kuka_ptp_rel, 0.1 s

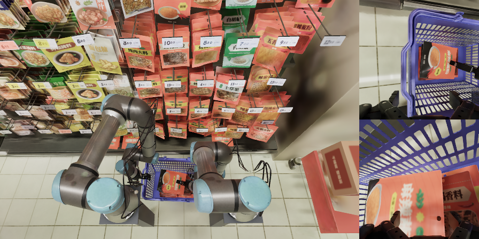R joints 90 47 45 -23 61 19, 273 1 87, 32 48 -82, -14 -83 -54, 87. L joints 77 9 96 -18 106 -11, 241 264 340, -2 -29 -96, -4 -96 29, 88. Camera -143 -10 1857, 50 1 -87, -1 -100 -2

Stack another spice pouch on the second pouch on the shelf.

R: PTP_REL {A1 0.61, A2 0.20, A3 -0.61, A4 0.14, A5 0.25, A6 0.63}
R: GRIP(87.2)
